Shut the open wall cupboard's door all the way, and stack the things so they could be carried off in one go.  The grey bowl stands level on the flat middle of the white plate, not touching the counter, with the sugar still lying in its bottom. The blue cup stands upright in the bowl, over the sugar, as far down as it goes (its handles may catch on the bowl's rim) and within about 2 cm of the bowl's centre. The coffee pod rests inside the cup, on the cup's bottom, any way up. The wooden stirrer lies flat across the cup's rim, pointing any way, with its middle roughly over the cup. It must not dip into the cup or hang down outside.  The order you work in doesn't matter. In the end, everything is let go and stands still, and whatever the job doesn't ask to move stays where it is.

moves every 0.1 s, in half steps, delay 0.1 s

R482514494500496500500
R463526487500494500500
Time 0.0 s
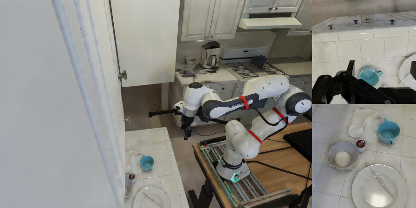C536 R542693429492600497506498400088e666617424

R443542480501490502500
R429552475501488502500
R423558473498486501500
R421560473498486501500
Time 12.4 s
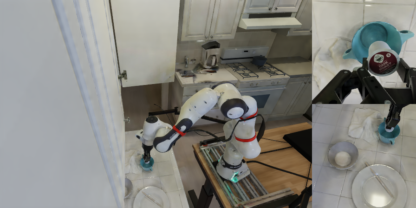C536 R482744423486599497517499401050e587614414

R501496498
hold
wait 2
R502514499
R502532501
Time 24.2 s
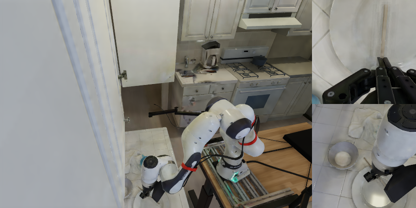C536 R486758373492600503441498419004e580622394

R523450595502494491496
R522468600502494491496
R519474598502492491496
R518474594499492490496
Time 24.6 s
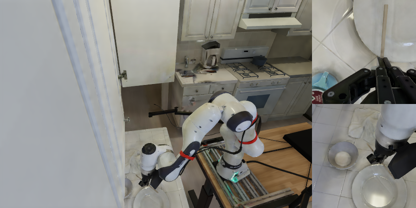C536 R485752387493600503440498420004e583618400

R517472591499492490496
R516470587497494490496
R516468585496494491496
R515468581496494491496
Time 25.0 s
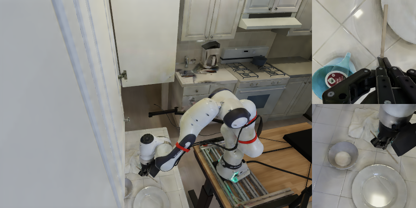C536 R484750401496600503441500419004e583618404

R513470581496494491496
R512474577496494491496
R512478553496494493496
R509488543496494493496
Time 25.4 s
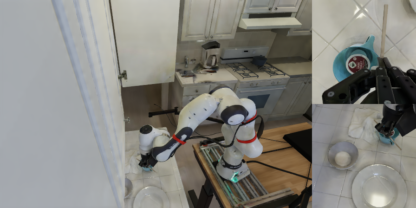C536 R483748415497600502441500419004e583617408

R509494535496494493496
R509500535496494493496
R506500531496496493496
R507508525496496493496
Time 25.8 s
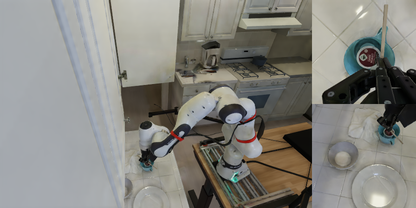C536 R483748420497600501441500419004e583617410

R505512517498494494496
R505514513498494494496
R503514510498494494496
R501514510499496496496
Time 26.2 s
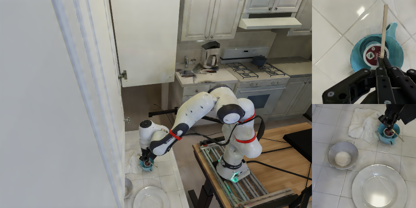C536 R484750423499600501441500419004e581618410

R499514513499496496496
R499512511499494496496
R498506507498494499496
R497502503
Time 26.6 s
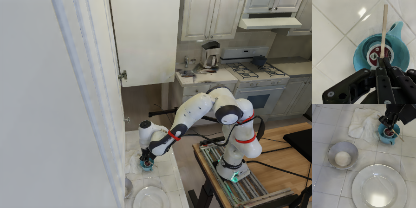C536 R484752424500600501441501419004e580619410

hold
R496498499
hold
hold
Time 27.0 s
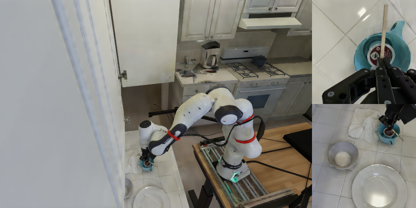C536 R484752424500600500442500419004e580619410

hold
hold
hold
hold
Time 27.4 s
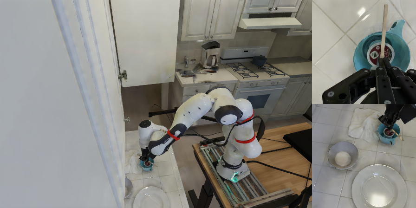C536 R484752425499600500443500418004e579619410

hold
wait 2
R503506497
R503512495
R501516496
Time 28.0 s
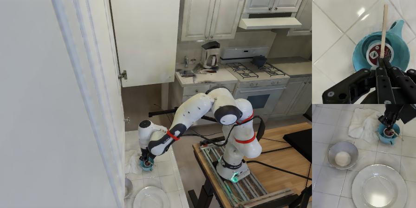C536 R484753424500600500443500418004e579619410

R501518496
R498512499
R496508501
R496504501501500502520
